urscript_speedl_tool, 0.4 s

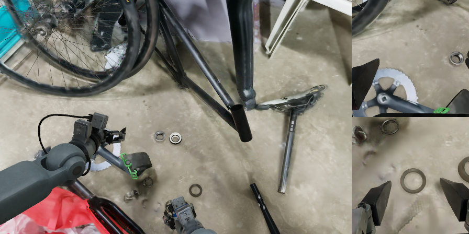R -6 1130 244, -25 81 53, 90 0 43, 63. L -219 976 492, 22 67 71, 96 0 -30, 101. Camera 1196, 0 88 47, 100 0 0

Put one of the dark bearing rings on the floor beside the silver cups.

speedl(in_tool([-0.004, -0.002, -0.002, 0.00, -0.01, 0.00]), a=5) # right
rq_move(97) # right
speedl(in_tool([0.000, 0.000, 0.000, 0.00, 0.00, 0.00]), a=5) # left
rq_move(0) # left
